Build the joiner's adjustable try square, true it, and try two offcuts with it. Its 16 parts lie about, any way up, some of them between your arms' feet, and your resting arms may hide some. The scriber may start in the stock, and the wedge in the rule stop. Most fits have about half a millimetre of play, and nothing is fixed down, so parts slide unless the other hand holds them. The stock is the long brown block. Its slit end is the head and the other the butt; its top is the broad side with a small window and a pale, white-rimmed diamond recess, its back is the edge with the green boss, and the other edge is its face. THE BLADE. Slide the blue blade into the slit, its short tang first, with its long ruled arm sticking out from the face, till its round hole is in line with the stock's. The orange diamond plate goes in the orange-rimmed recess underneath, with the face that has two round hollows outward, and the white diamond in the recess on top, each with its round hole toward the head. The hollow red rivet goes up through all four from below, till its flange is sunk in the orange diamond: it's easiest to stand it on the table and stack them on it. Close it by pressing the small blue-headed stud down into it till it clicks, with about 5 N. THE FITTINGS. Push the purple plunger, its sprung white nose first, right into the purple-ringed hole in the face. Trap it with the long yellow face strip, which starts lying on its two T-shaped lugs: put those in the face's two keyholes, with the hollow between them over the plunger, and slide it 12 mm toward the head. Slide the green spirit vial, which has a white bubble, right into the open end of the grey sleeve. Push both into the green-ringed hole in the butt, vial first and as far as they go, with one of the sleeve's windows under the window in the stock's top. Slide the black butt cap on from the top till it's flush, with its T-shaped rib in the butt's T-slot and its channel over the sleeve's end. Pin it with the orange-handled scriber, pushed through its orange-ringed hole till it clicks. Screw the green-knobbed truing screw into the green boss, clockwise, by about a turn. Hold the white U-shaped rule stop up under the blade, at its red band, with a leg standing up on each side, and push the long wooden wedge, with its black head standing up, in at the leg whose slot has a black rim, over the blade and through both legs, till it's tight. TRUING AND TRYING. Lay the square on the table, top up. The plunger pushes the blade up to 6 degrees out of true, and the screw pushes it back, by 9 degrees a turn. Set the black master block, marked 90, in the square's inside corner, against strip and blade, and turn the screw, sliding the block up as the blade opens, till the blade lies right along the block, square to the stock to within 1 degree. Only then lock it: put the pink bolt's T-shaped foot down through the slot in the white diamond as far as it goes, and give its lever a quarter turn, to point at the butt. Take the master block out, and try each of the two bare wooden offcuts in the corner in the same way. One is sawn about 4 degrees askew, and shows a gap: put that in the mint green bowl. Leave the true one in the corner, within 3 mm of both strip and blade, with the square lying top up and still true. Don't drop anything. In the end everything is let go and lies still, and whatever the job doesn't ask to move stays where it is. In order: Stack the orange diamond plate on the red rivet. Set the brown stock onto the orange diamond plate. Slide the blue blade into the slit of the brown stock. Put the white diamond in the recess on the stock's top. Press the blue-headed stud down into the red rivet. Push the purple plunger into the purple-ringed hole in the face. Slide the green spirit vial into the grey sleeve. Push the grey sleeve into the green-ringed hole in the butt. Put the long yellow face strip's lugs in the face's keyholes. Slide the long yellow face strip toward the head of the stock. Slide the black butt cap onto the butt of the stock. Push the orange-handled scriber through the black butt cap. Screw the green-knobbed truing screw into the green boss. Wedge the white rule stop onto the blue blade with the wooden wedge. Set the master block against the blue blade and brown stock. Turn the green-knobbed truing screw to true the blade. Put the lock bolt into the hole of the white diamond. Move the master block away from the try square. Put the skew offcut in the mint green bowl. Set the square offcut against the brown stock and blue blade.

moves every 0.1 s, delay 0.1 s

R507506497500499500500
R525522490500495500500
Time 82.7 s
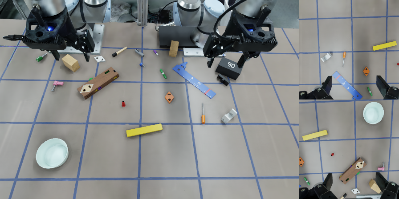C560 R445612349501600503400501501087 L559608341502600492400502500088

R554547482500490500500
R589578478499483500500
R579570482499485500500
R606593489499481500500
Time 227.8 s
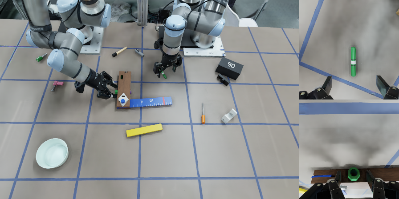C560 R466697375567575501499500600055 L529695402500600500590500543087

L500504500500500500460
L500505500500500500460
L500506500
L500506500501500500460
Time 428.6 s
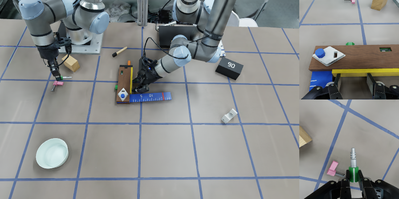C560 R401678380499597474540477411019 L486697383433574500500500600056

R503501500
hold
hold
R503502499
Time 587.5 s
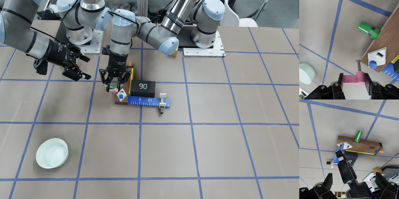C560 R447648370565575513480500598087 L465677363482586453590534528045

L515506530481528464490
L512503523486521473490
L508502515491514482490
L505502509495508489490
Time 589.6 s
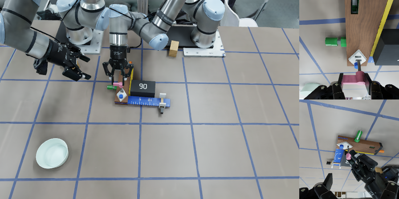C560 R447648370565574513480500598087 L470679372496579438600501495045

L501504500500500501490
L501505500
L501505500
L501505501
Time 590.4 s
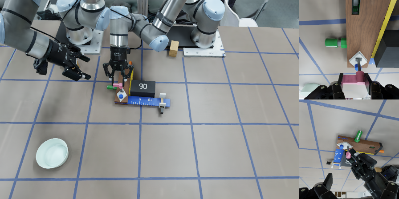C560 R447648370565574513480500598087 L470681372495579438600502495045

L501505501
L501505501
L501505501
L501506501
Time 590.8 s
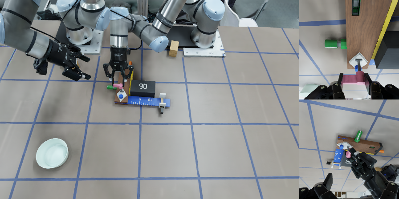C560 R447648370565574513480500598087 L470682372495579438600502495045

L501506501
L501505501
L500500500
hold
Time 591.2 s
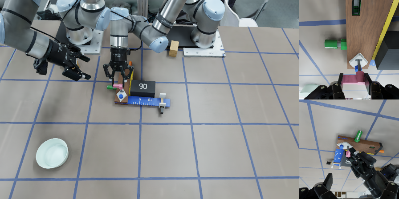C560 R447648370565574513480500598087 L469682372495578438600503495045

L500499500
hold
L500497499
L500498500
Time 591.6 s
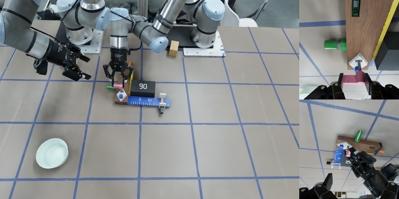C560 R447648370565574513480500598087 L470682372496579439600502495045

hold
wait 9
L501502501499500501490
L501503501
L501504501
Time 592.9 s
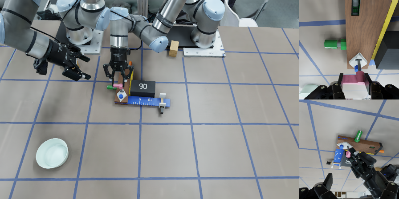C560 R447648370565574513480500598087 L470682372495579438600502495045

L501504501
L500505500
L500505500
L500505500
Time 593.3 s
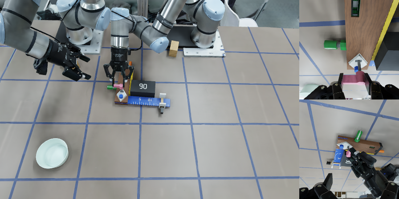C560 R447648370565574513480500598087 L470682372495578438600503495045

L500505500
L500504500
L500505500
L500505500
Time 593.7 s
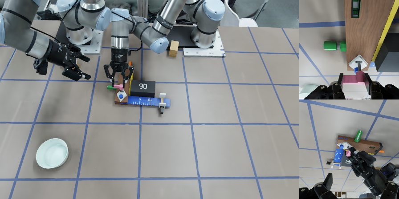C560 R447648370565574513480500598087 L470683372495578438600503495045

L500505500
L500505500
L500504500
L500505500
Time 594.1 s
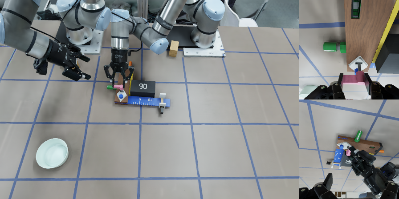C560 R447648370565574513480500598087 L470684372495578438600503495045

L500505500
L500505500
L500505500
L500505500
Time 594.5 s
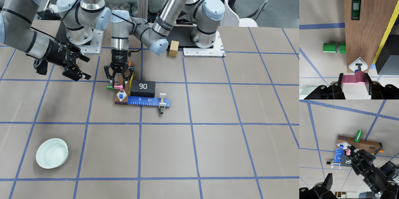C560 R447648370565574513480500598087 L470685372495578438600503495045

L500505500
L500505500
L500505500
L500505500
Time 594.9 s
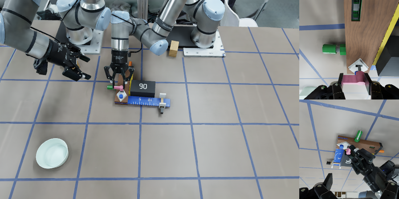C560 R447648370565574513480500598087 L470686372495578438600503495045

L500505500
L500505500
L500505500
L500505500
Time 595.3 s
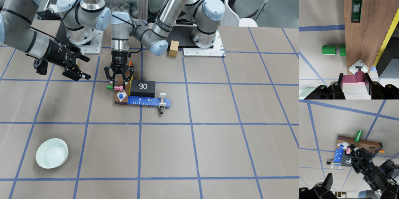C560 R447648370565574513480500598087 L470687372495578438600503495045

L500505500
L500504500
L500504500
L500505500
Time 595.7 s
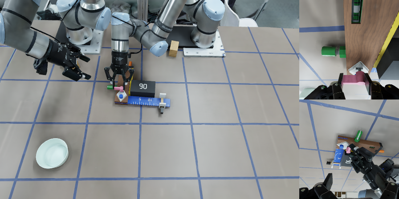C560 R447648370565574513480500598087 L470688372495578438600503495045

L500505500
L500505500
L500505500
L500505500
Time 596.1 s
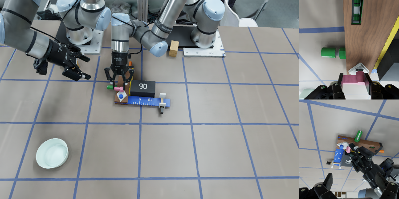C560 R447648370565574513480500598087 L470689372495578438600503495045

L500505500
L500505500
L500505500
L500505500
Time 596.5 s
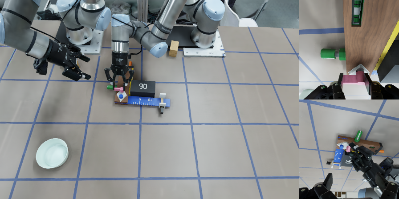C560 R447648370565574513480500598087 L470689372495578438600503495045

L500504500
L500503500
L500502500
hold
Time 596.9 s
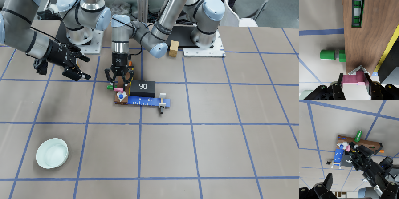C560 R447648370565574513480500598087 L470690372495578438600503495045

hold
hold
L500500500
hold
L500499500
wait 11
L500499501500508500490
L500499502500516501490
L500499503500524501490
L501499503500529501490
L501499504500532500490
